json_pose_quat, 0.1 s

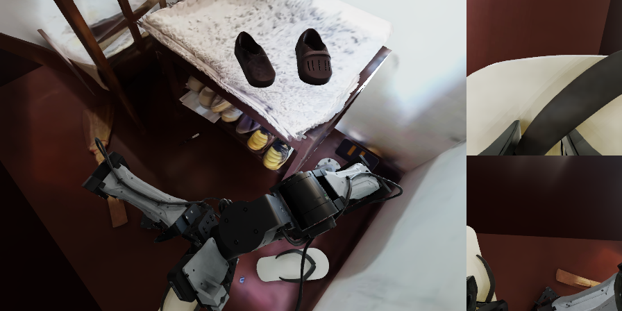R -148 74 456, -35 82 -45, 69 55 47, 97. L -169 78 162, -58 13 -80, -72 36 59, 30. Camera -154 -14 871, 47 1 -88, 6 -100 2
{"right": {"position": [-0.148, 0.074, 0.456], "rotation": [0.342, -0.259, -0.811, -0.399], "gripper": 0.097}, "left": {"position": [-0.169, 0.078, 0.162], "rotation": [0.219, 0.519, -0.794, -0.228], "gripper": 0.030}}

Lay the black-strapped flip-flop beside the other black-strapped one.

{"right": {"position": [-0.171, 0.086, 0.426], "rotation": [0.332, -0.261, -0.838, -0.347], "gripper": 0.098}, "left": {"position": [-0.169, 0.078, 0.161], "gripper": 0.000}}
